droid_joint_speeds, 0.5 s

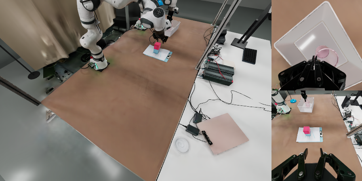R joints 6 9 14 -109 33 124 -88, 559 -201 309, -2 53 -85, 100 3 -1, 52. L joints 4 -8 15 -159 5 151 -34, 360 656 101, 0 0 -100, 77 -64 0, 5. Camera 857 -1151 898, -30 48 -82, 86 51 -1

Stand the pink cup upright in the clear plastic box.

[0.00, 0.00, 0.00, 0.00, 0.00, 0.00, 0.00, 0.40, -0.01, 0.00, 0.01, 0.00, 0.00, 0.00, 0.00, 1.00]
